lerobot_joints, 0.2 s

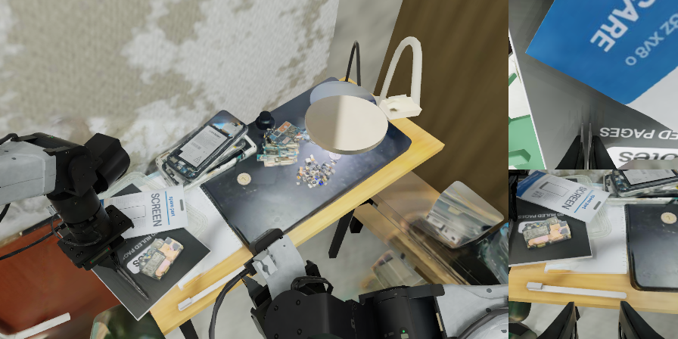R joints 86 58 29 -12 41 29, 127 -43 138, 69 53 -50, 62 -79 2, 29. L joints -23 89 54 -62 8 -69, 196 200 48, -16 -9 -98, 72 -69 -5, 7. Camera -92 -32 658, 62 -2 -78, -4 -100 0
{"right_j1.pos": 86.5, "right_j2.pos": 58.2, "right_j3.pos": 28.7, "right_j4.pos": -11.8, "right_j5.pos": 40.6, "right_j6.pos": 28.6, "right_grip.pos": 30, "left_j1.pos": -23.3, "left_j2.pos": 89.0, "left_j3.pos": 54.1, "left_j4.pos": -61.7, "left_j5.pos": 8.3, "left_j6.pos": -69.2, "left_grip.pos": 7}

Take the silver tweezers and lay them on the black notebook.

{"right_j1.pos": 86.5, "right_j2.pos": 58.2, "right_j3.pos": 28.7, "right_j4.pos": -11.8, "right_j5.pos": 40.8, "right_j6.pos": 28.7, "right_grip.pos": 30, "left_j1.pos": -22.6, "left_j2.pos": 88.5, "left_j3.pos": 53.3, "left_j4.pos": -61.1, "left_j5.pos": 8.4, "left_j6.pos": -68.2, "left_grip.pos": 0}
